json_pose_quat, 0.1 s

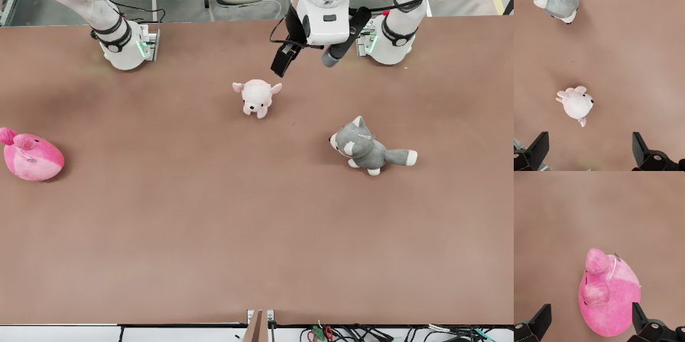R 421 -837 265, 17 52 -83, 95 -31 0, 88. L 416 84 485, -12 -17 -98, 83 -56 -1, 89. Camera 875 27 1041, -34 -3 -94, 0 100 -3
{"right": {"position": [0.421, -0.837, 0.265], "rotation": [0.170, -0.775, -0.562, -0.233], "gripper": 0.088}, "left": {"position": [0.416, 0.084, 0.485], "rotation": [0.046, 0.878, 0.468, -0.092], "gripper": 0.089}}

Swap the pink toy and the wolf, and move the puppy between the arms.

{"right": {"position": [0.422, -0.839, 0.263], "rotation": [0.167, -0.775, -0.564, -0.231], "gripper": 0.089}}
